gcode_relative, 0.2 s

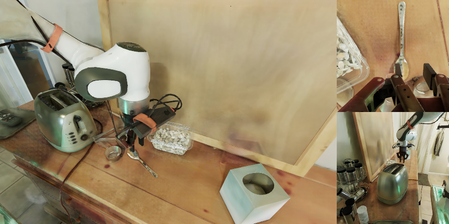R 418 -307 100, 1 1 -100, -97 26 -1, 37. Camera 95 -571 544, 74 34 -58, 46 -89 6

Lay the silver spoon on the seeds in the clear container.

G91 G1 X0.1 Y-7.8 Z-20.3 A-0.1 B0.0 C0.4 S27.6
